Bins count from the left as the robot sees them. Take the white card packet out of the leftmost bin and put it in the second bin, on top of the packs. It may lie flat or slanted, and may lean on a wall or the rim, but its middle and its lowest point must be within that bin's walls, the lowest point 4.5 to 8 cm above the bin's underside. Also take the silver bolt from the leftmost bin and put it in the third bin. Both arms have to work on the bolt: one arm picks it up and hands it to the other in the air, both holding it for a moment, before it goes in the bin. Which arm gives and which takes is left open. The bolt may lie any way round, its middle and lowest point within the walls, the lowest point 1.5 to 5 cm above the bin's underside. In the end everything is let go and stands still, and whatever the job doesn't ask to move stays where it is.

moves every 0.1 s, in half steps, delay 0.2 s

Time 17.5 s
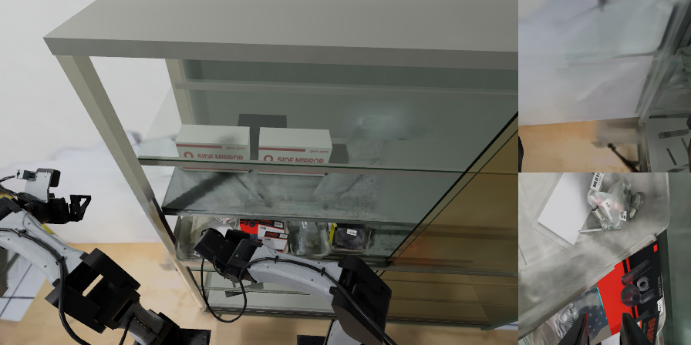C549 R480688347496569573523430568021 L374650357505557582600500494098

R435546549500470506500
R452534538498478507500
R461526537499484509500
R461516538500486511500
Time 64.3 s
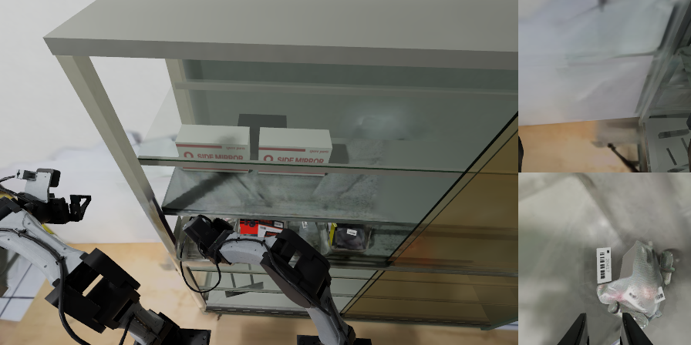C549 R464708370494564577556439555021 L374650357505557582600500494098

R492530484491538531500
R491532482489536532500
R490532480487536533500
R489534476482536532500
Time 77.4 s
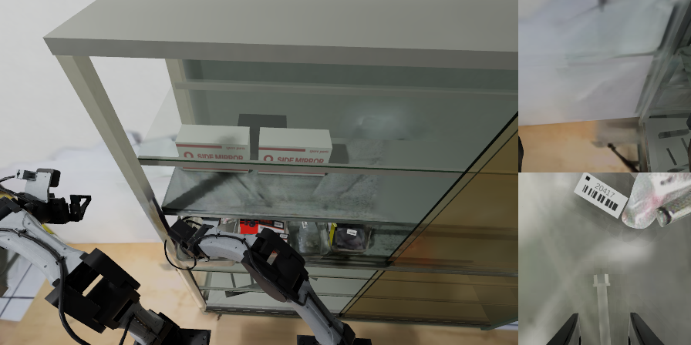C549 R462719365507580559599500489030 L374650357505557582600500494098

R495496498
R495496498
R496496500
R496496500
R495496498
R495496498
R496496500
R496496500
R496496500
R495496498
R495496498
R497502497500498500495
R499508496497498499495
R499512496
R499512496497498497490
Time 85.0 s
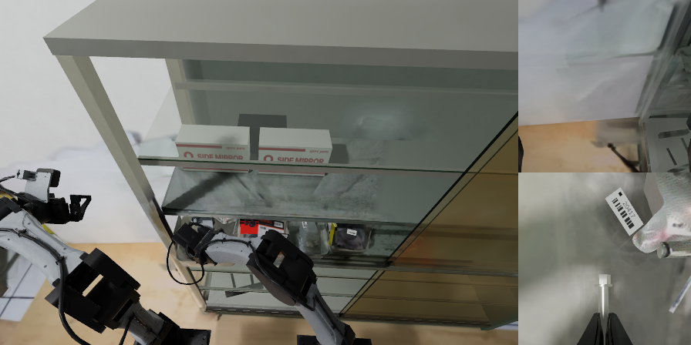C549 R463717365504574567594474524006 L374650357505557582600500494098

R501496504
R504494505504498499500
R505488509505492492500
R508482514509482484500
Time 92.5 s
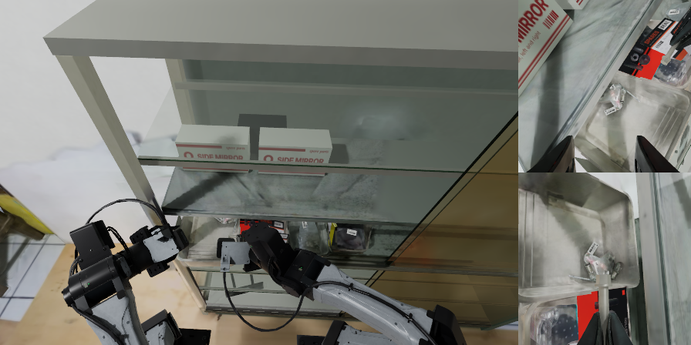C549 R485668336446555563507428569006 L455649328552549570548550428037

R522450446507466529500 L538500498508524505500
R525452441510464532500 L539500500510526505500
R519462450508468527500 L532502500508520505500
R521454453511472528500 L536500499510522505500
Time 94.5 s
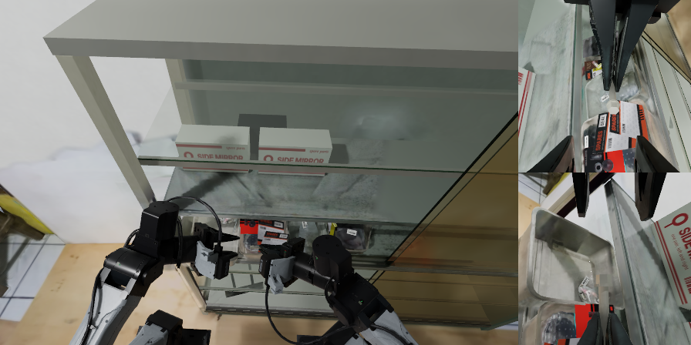C549 R500656322421532552513426566006 L488651320584546528488567427036

R490470497507494508500 L499494498
R491472499507494508500 L499492498
R491474499507494508500 L499494498
R493474498507496508500 L499492498
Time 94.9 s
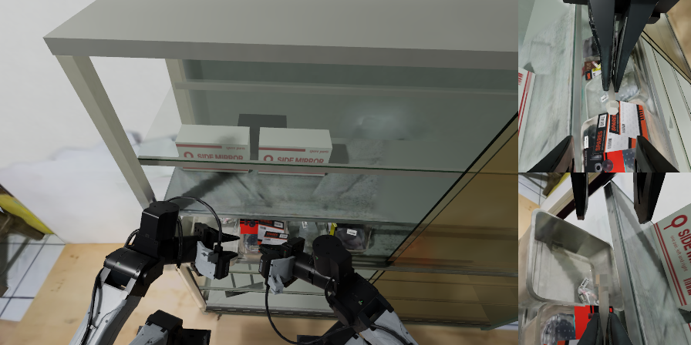C549 R500656322420532552513426566006 L488651320584546528488567427036

R493476498507496506500 L499494498
R493478498507496506500 L499494498
R496478500507496506500 L499492498
R496480500505496507500 L499492498
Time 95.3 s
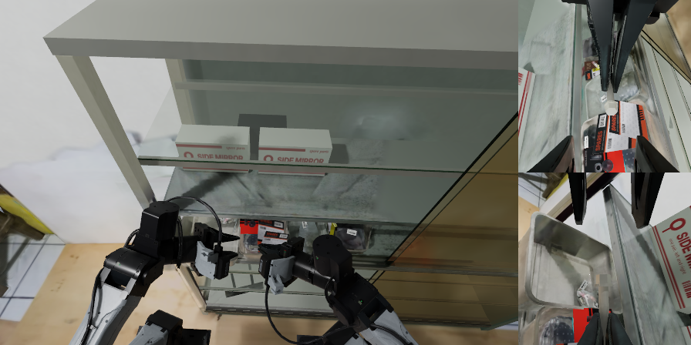C549 R499655322420531551513425565006 L488651320584546528488567427036

R493480498504496505500 L499494498
R493480498506496504500 L499492498
R495480498506498504500 L499492498
R496480500506498504500 L499492498
R496480501504498505500 L499494498
R496480501506498504500 L499494498
R496478500506498504500 L499492498
R496478500507498506500 L499492498
R496480500504498505500 L499494498
R498490501503498503500 L507496497505500496500
R500500500500500500500 L514500497507498495500
L522508502504498494500
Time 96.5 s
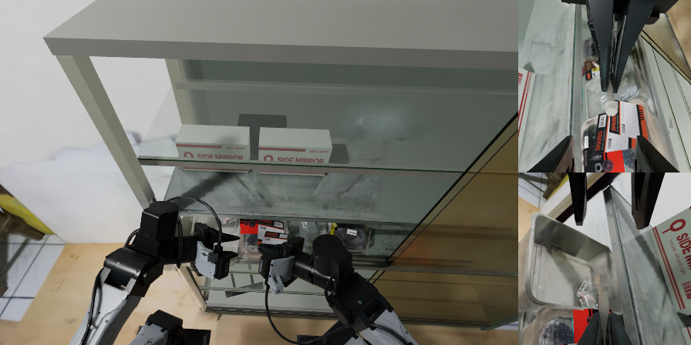C549 R499655322420531551513425565006 L488651320585546528488567427036

L530518510500496494500
L531524525496494495500
L528522528495492498500
L523516532496490500500
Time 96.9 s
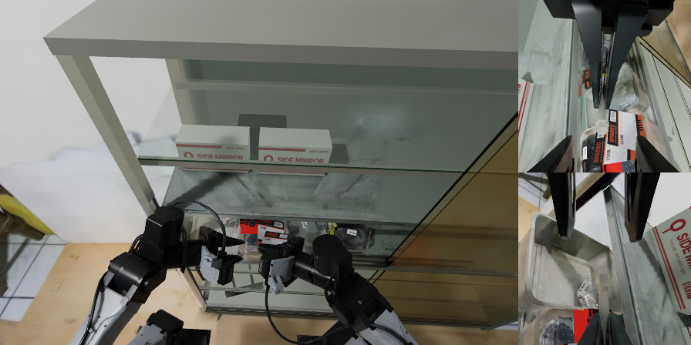C549 R499655322420531551513425565006 L491652318586544525487568428036

L520514529497492499495
L518514523500492500495
L516510520500492500500
L515508516502494499500
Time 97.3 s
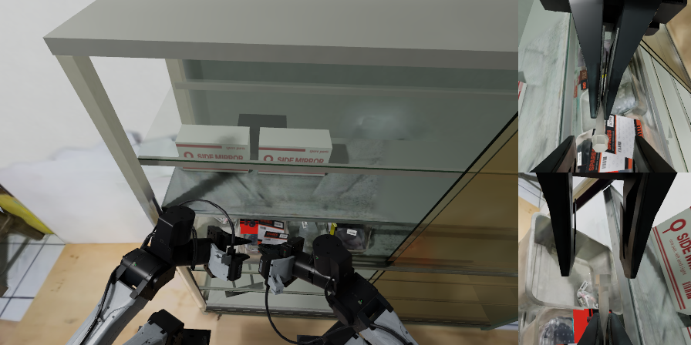C549 R499655322420531551513425565006 L495655321586544525488566426033

L513508518502494499500
L506504515
L501498508
L498498507502496499495
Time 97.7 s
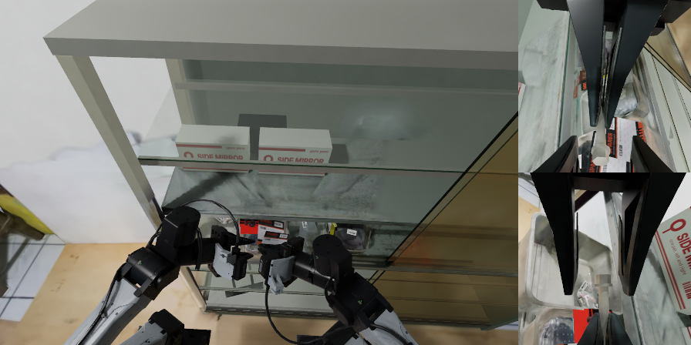C549 R499655322420531551513425565006 L497656321586544525488566426032

L498498507502496499495
L498498507502496499490
L500498504502496499490
L500498504502496499490
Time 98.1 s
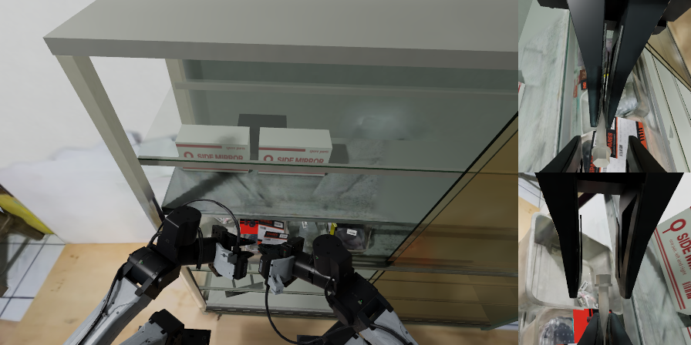C549 R499655322420531551513425565006 L497656322586544526488566426026

L500498506502496499491
L500500506500496500492
L500498506500496500494
L500498504499496498495
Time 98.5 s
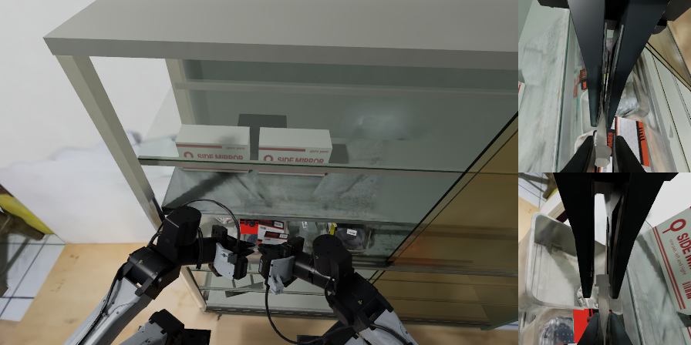C549 R499655322420531551513425565006 L497656322586545526488566426011

L500498504501496497495
L500498504501496497495
L500500506500496500505
L500502506
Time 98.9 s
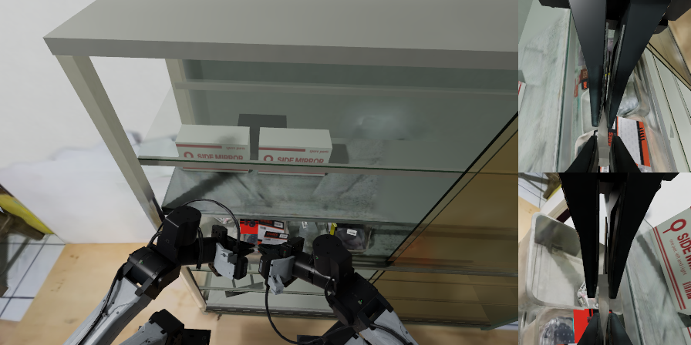C549 R499655322420531551513425565006 L497656322586544526488566426009

L500500506
L500498504
L500498504
L500498504
L500498504
L500500504
L500500504
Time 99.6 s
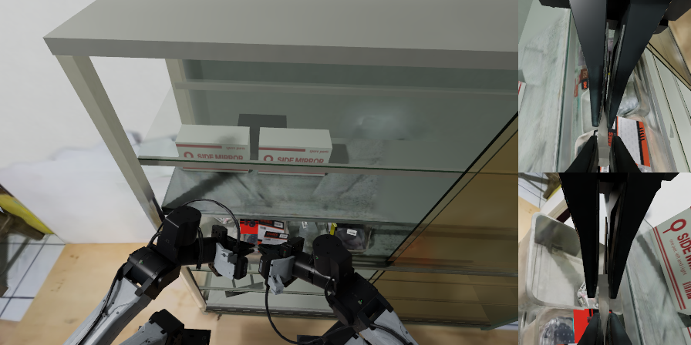C549 R499655322420531551513425565006 L497656322586544526488566426009

L500500504
L500500504
L500500504
L500500504
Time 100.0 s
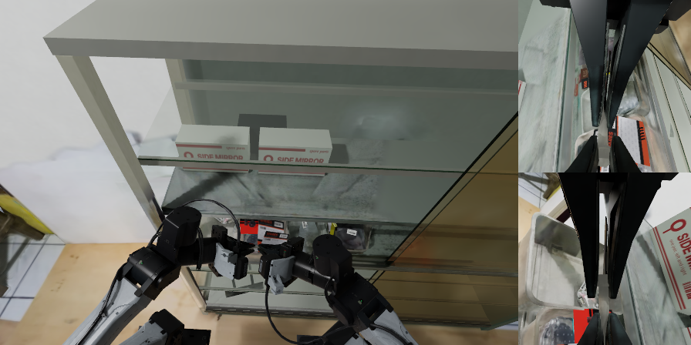C549 R499655322420531551513425565006 L497656322586545526488566426009

L500500504
R500498500500500500514 L500500504
R500498500500500500511 L500500504
R500500500500500500507
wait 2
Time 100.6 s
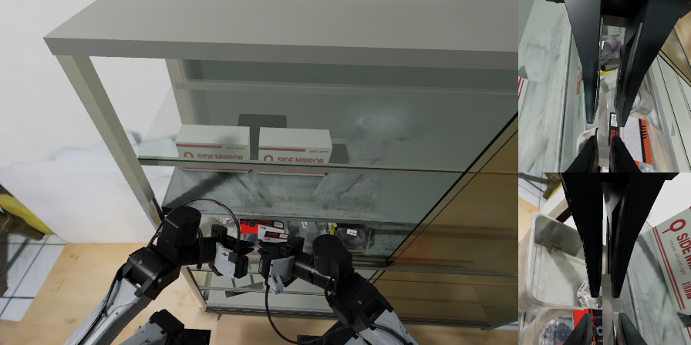C549 R499655322420531551513425565017 L497656323585544528490566426009

L500502496
R500500500500500500516 L500500496
R500498500500500500516 L502502495
R500500500500500500509 L502502495
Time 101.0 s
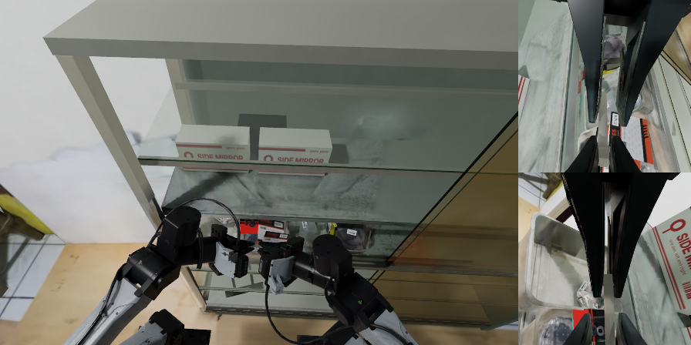C549 R499655322420531551513425565020 L497656323585544529490567426009

L502502495
L502500495
L502502495
R509486486503498501500 L500500496
R519472471504496500500
R539466463499502503500 L500502496
R554464462491508504500 L502502495
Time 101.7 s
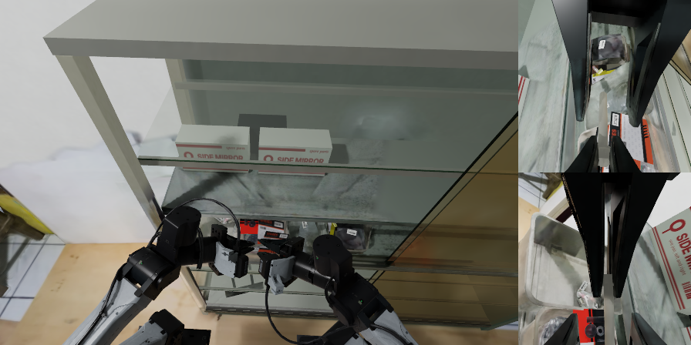C549 R499655322420531551513425565032 L497656323585544529490567426009

R560480494481522501500 L502502495
R554504522470530499500 L502502495
R551520538463534499500 L502502495
R554522541462538502500 L502500495
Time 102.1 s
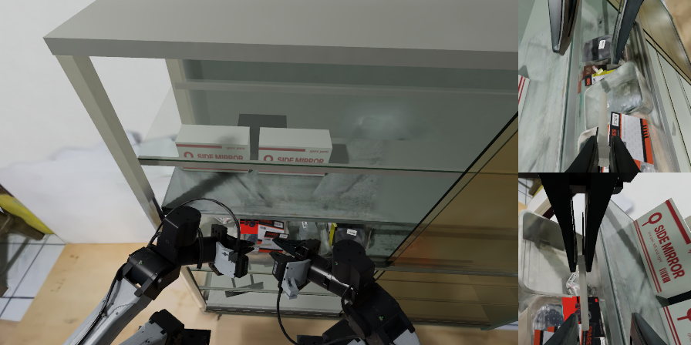C549 R508648320424528558520425563032 L497656323585544529490567426009

R560510533468538506500 L500502496
R560500528473538508500
R562496523474540510500 L500502496
R562498521475540512500 L502502495
